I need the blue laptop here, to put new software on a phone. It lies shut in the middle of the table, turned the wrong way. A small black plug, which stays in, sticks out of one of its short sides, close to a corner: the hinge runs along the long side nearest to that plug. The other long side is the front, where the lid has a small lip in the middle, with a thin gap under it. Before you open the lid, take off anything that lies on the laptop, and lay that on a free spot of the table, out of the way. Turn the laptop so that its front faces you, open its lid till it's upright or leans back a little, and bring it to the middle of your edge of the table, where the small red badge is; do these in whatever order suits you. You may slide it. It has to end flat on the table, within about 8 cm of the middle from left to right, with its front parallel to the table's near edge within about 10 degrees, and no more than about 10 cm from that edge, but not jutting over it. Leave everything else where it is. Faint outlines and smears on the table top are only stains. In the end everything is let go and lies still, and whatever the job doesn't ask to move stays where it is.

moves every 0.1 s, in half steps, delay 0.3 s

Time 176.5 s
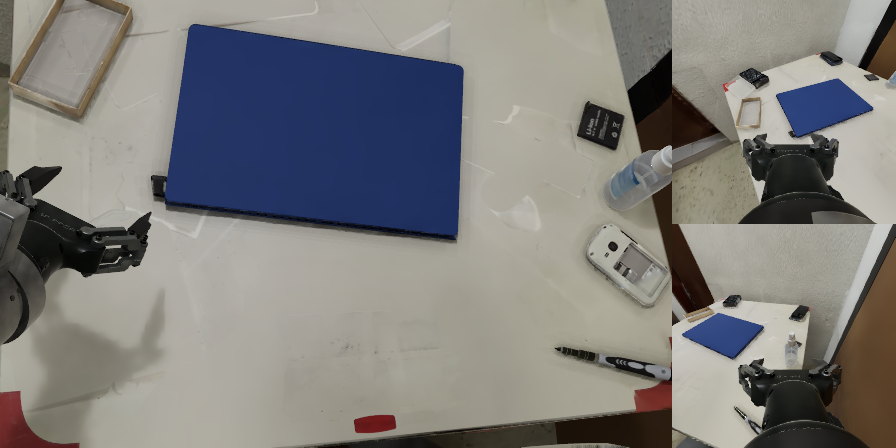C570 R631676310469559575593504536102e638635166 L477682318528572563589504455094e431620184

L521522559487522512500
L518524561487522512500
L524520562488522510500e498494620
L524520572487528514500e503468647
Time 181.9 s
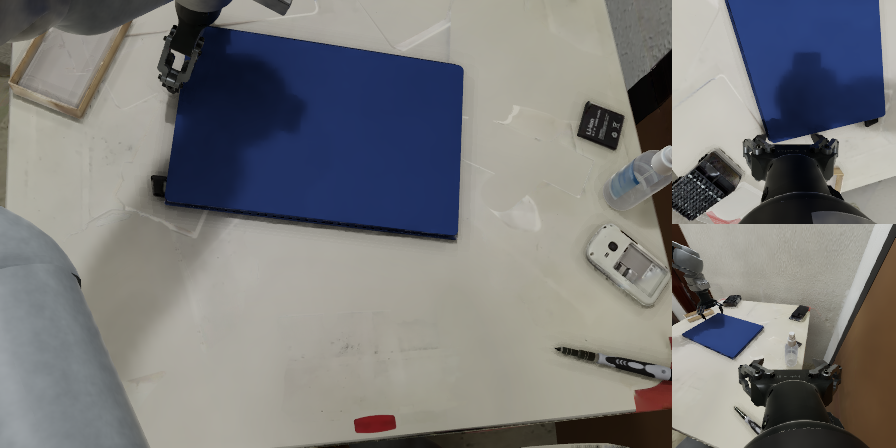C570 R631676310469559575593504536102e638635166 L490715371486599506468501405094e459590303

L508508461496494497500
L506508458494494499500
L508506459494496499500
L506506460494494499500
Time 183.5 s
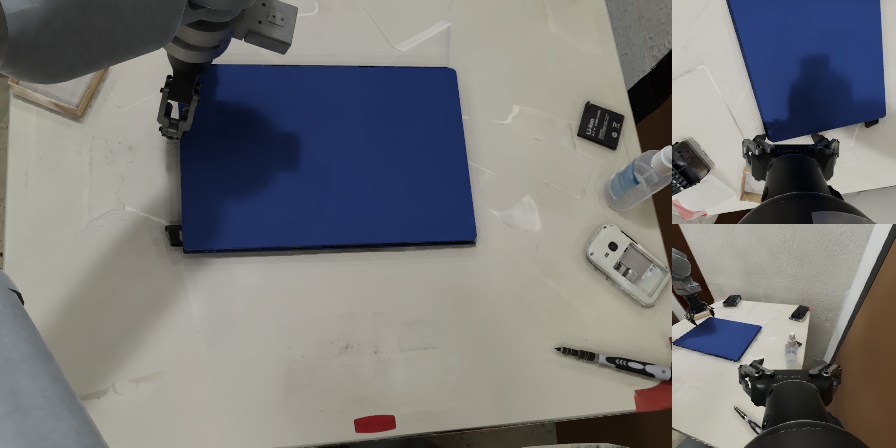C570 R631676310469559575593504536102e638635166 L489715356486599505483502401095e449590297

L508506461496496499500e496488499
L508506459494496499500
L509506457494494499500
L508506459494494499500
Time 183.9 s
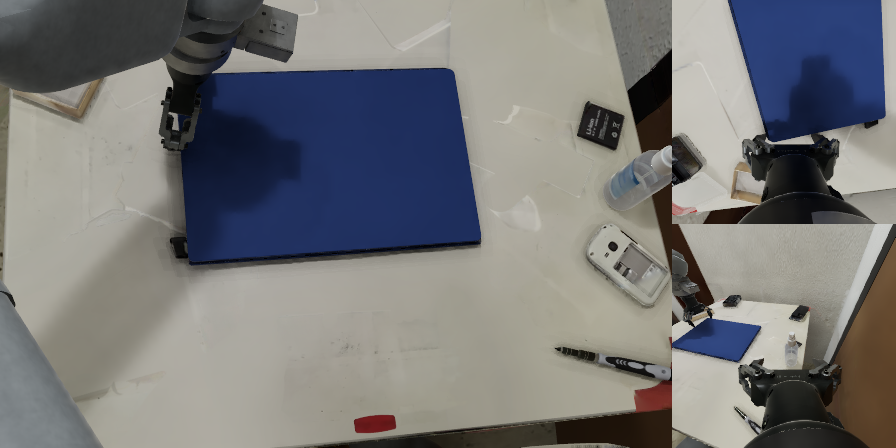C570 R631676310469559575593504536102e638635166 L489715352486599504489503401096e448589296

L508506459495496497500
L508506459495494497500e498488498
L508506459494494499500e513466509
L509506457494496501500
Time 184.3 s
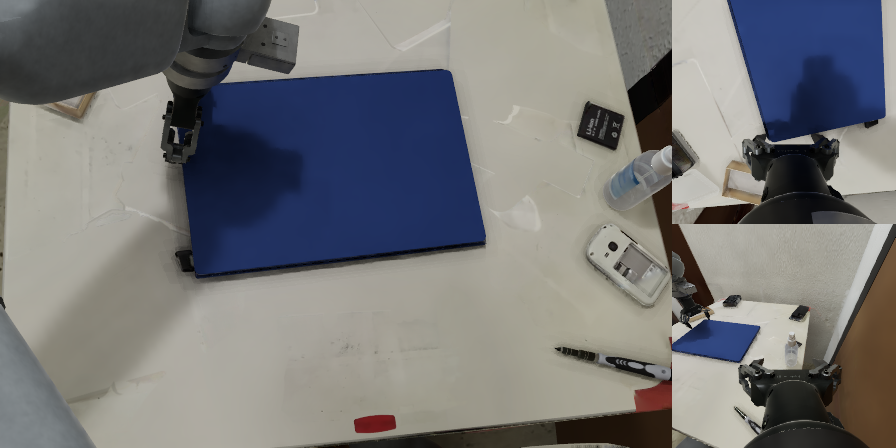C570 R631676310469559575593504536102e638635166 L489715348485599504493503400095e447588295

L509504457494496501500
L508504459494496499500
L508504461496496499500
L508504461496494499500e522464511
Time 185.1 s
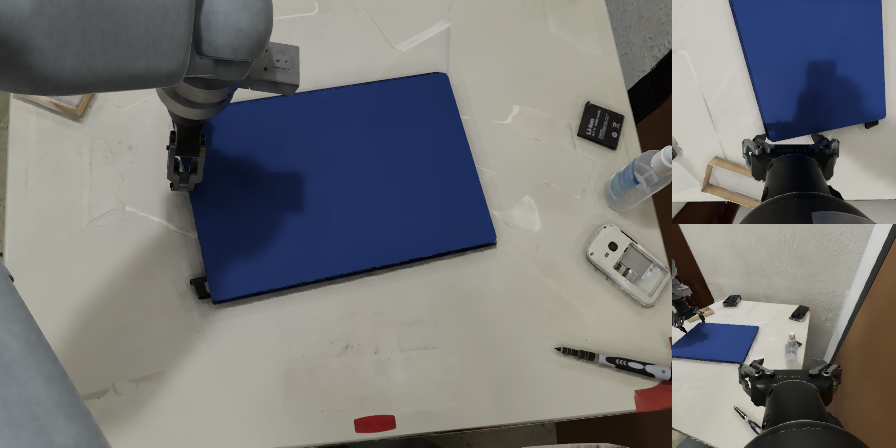C570 R631676310469559575593504536102e638635166 L490715340486599502502503400095e451575297

L508504461494496499500
L510504461496496499500
L511504457494494499500e513482505
L511502457494494499500e517480506
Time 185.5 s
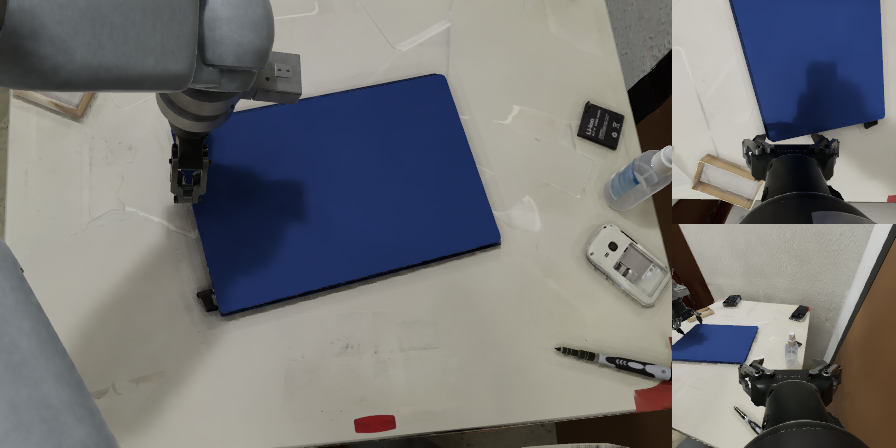C570 R631676310469559575593504536102e638635166 L490715336486599501506502400095e454571298

L511502457495494497500
L512502460495494497500
L512502460495494497500e515482505
L512502460496496497500e523478507
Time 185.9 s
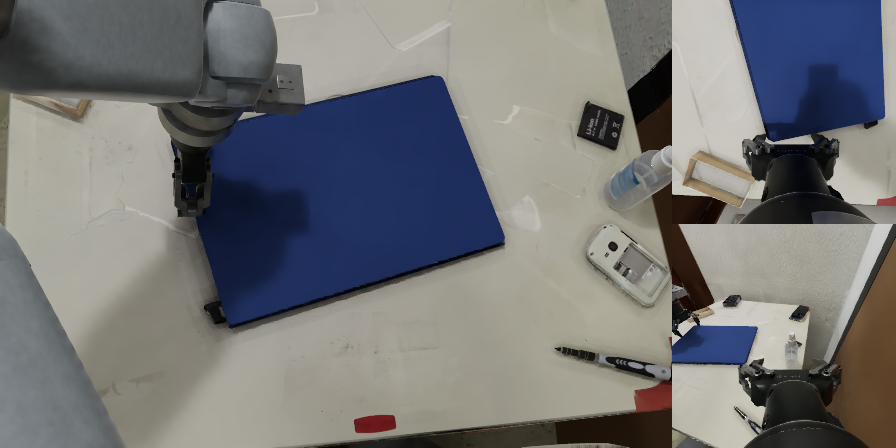C570 R631676310469559575593504536102e638635166 L491715332486599501511503401095e456568299

L512502462496496499500
L514502462494494499500
L514502460495494497500
L514502460495494497500e525478507
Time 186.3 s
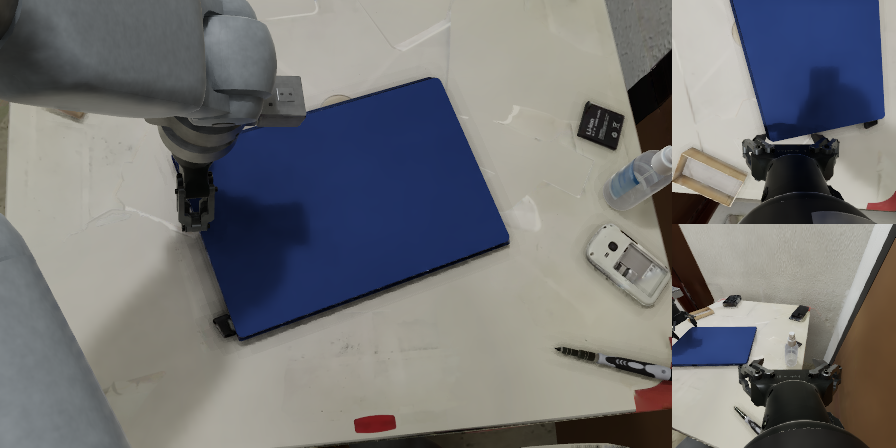C570 R631676310469559575593504536102e638635166 L492715329487599501515503401095e457565299

L515504458495494497500e536472511
L514502460496496497500
L514500462496494497500
L514500460495494497500e525482507
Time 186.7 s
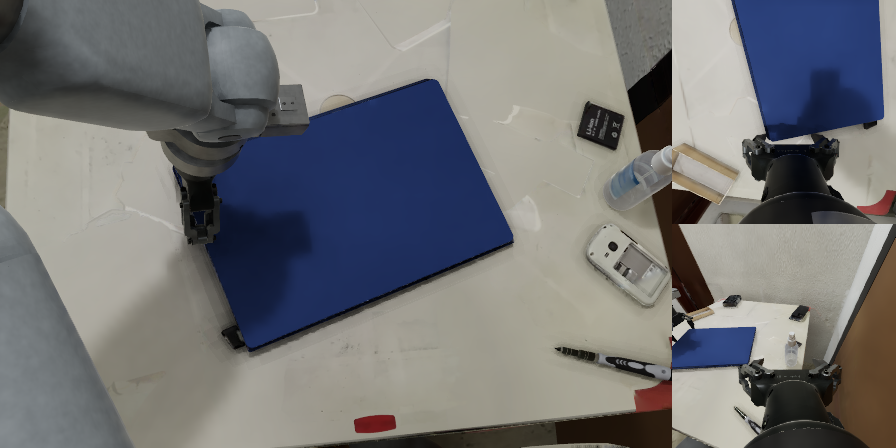C570 R631676310469559575593504536102e638635166 L493714325488599500520502402095e459563299

L516502462495494497500e539476510
L514502462494496499500
L516502460495494497500
L517502458495494497500e527484506
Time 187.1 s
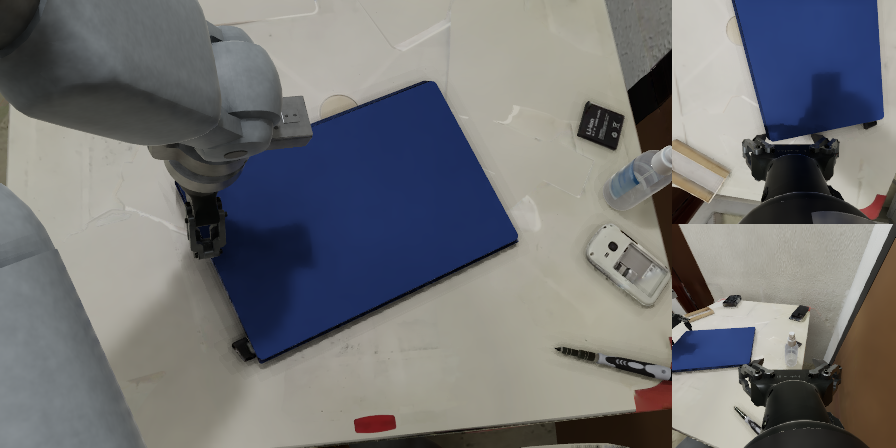C570 R631676310469559575593504536102e638635166 L494714321489599500524503403095e463560300

L516500460496494497500e539478508
L516500460496496497500
L515500464496494497500
L517502465495494497500e529488506
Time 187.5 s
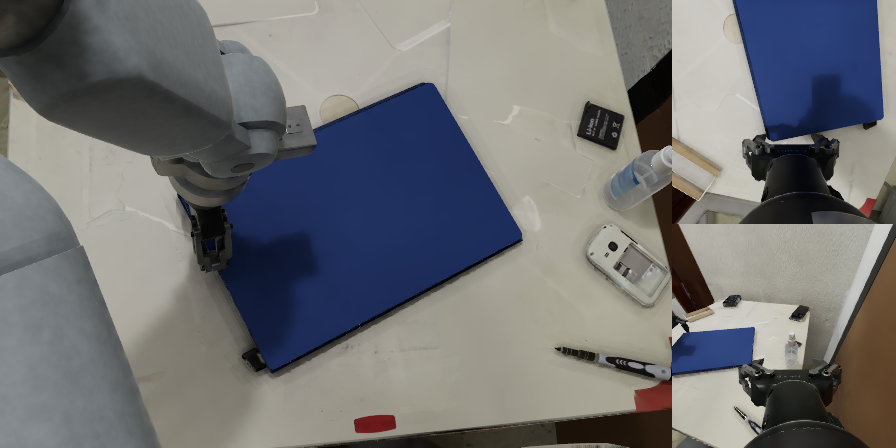C570 R631676310469559575593504536102e638635166 L495714317489599499529502404095e467557301

L518500463495494497500e535484507
L518500461496494497500
L518500463496494497500
L520500463495494497500
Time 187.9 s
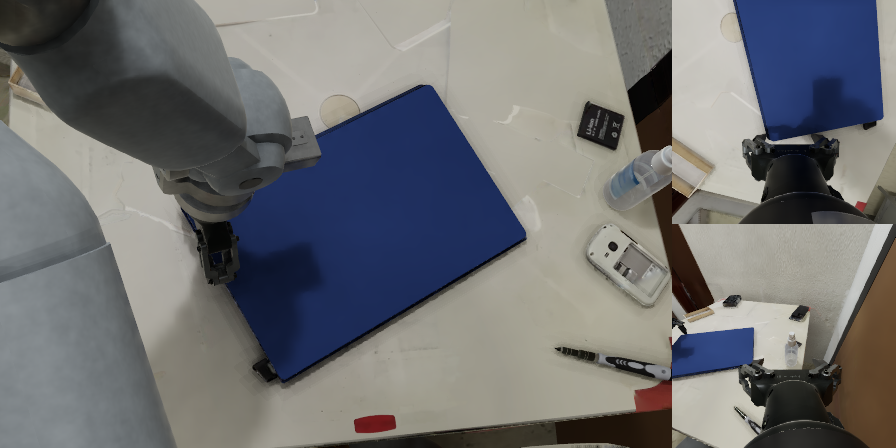C570 R631676310469559575593504536102e638635166 L497714313490599499533502406095e471555302

L520500461495494495500e512496502
L520502463497494495500e514496503
L520500461496496497500
L520500463495496497500
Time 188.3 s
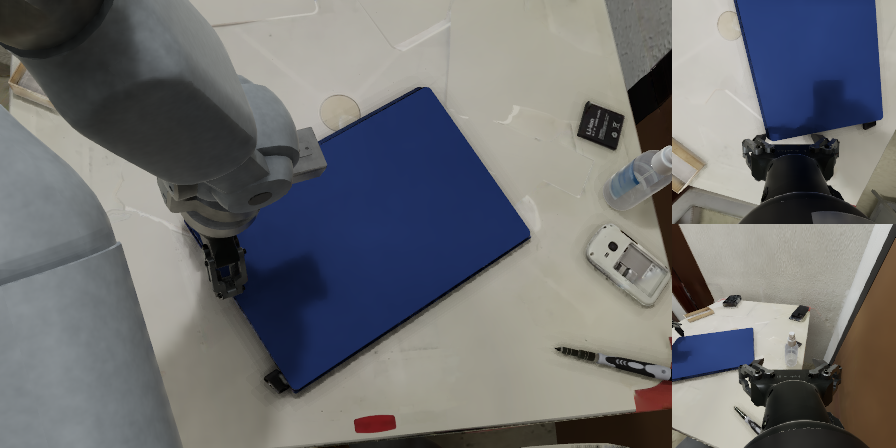C570 R631676310469559575593504536102e638635166 L498714310491600499537502407095e473554302

L522500462495494497500
L523500466496494497500
L524502464497494495500
L520502471497496495500
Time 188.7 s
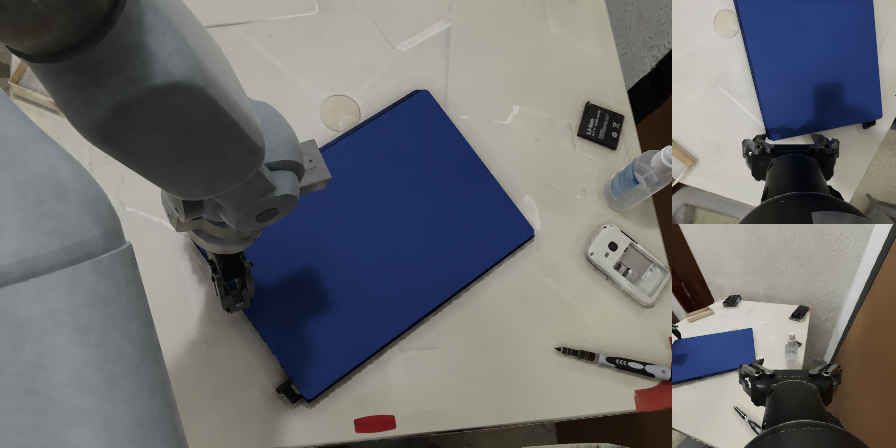C570 R631676310469559575593504536102e638635166 L500714306491600499541502409095e474553302

L518502471495498497500
L520500471495498497500
L520500469495496495500
L520502469497496495500
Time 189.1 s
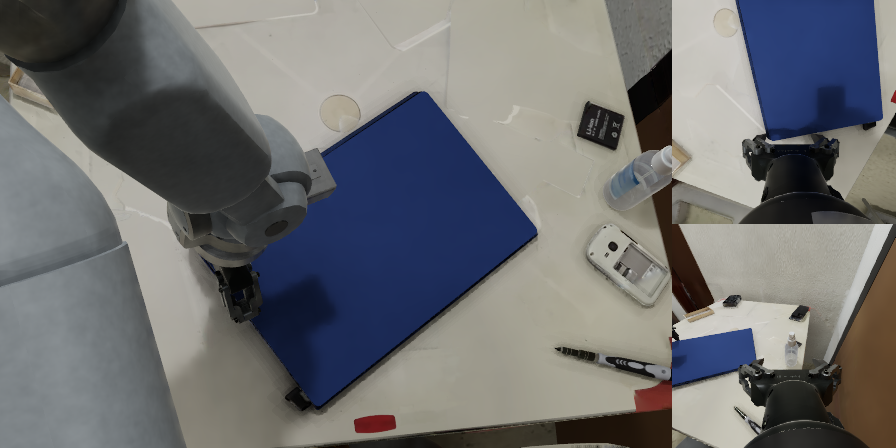C570 R631676310469559575593504536102e638635166 L501714304492600499544503410095e473554302

L520502469496496497500
L520500471495498497500
L517500477495500497500
L517500479495500497500
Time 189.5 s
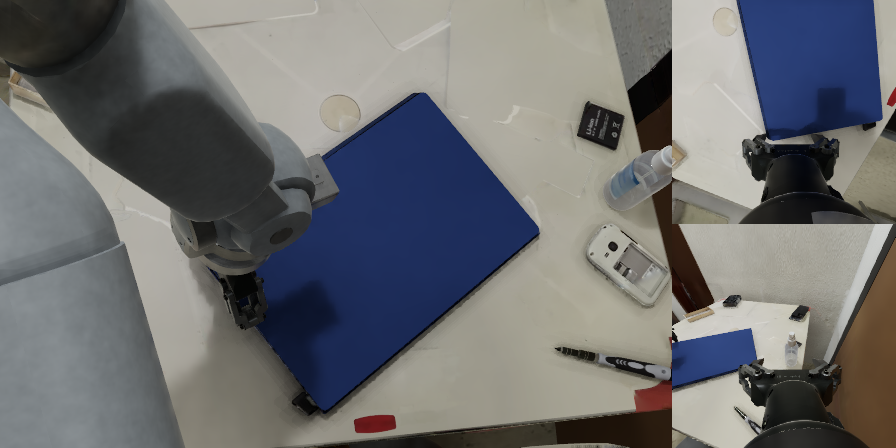C570 R631676310469559575593504536102e638635166 L503714302492600499547503412095e473554302

L517500479495500497500
L514500480495502497500
L514502480495502497500
L514502480
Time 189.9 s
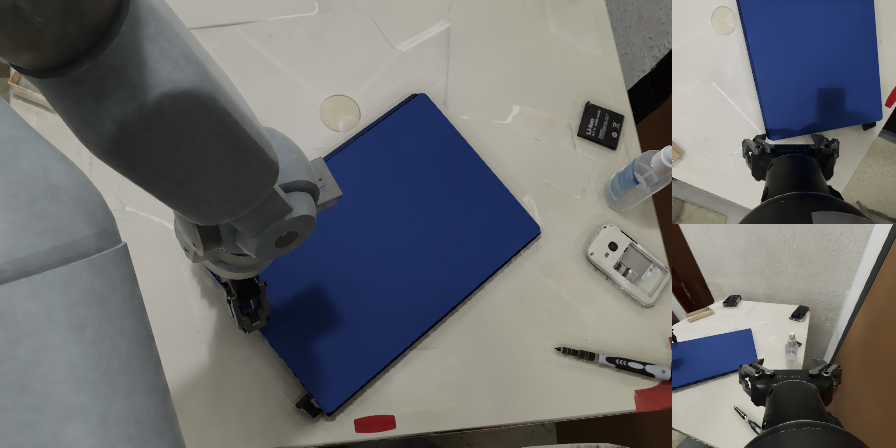C570 R631676310469559575593504536102e638635166 L503714301492600499548503412095e473554302

L514500480
L514500480
L504494489498500498500
L492488498500500500500
L488466498
L487444502
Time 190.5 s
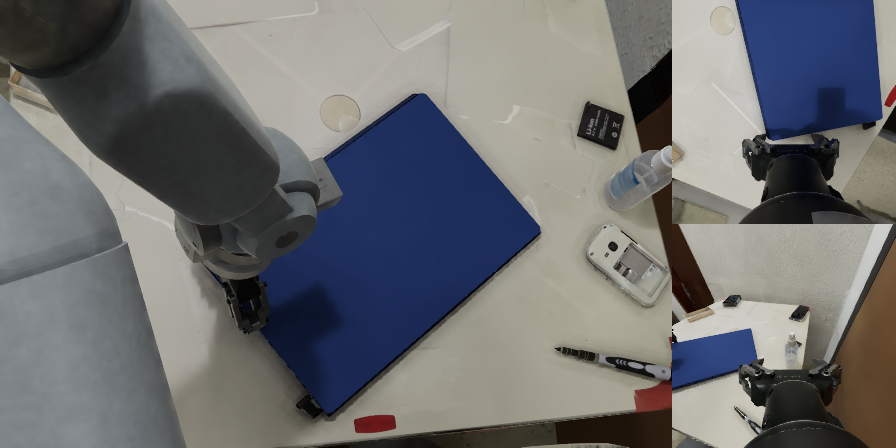C570 R631676310469559575593504536102e638635166 L503714301492600499547503412095e473553302

L501438504499500496500
L511440504500500492500
L525464509501502494500e512462482
L536484511501502496500e530482502
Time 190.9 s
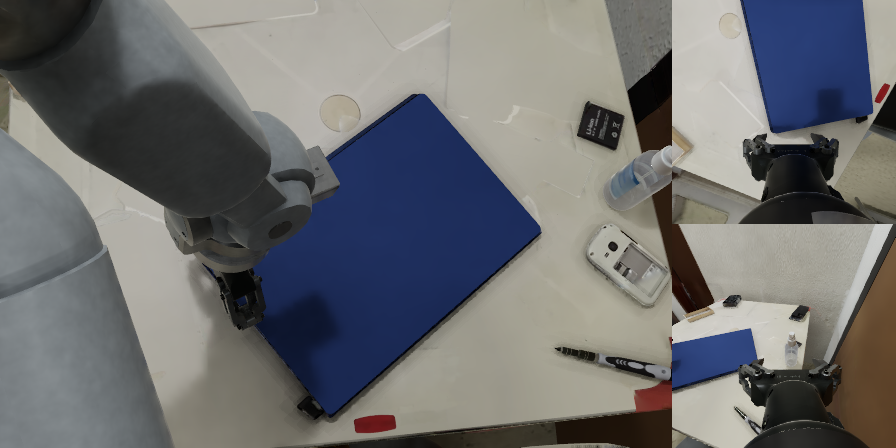C570 R631676310469559575593504536102e638635166 L502708301492600498547502412094e471548299

L554496517501502494500
L566498526504500493500
L565500521504500493500
L565500521504502493500
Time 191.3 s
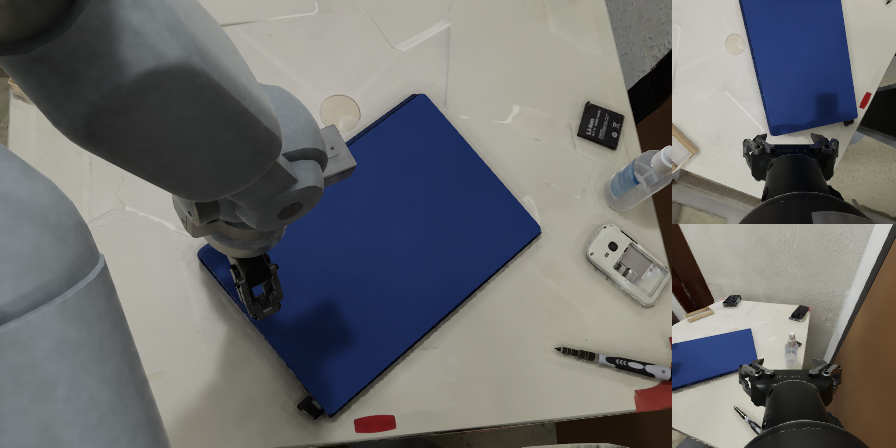C570 R631676310469559575593504536102e638635166 L508700302497600498547500412094e473541295

L569500524504502493500
L574500527506502493500
L545500517e500520510
L546500515503500495500e494524511
